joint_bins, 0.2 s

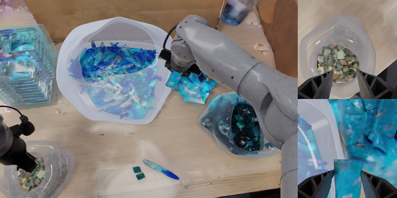R joints -19 -62 4 -56 151 23 -63, 576 -183 100, 22 -1 -98, -55 -83 -12, 33. L joints -53 -61 93 -119 -111 27 -10, 307 279 175, 0 0 -100, -68 -73 0, 30. Camera 97 -15 843, 46 -7 -88, -14 -99 0

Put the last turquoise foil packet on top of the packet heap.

125 123 138 161 121 140 137 81 128 128 128 128 128 128 128 91
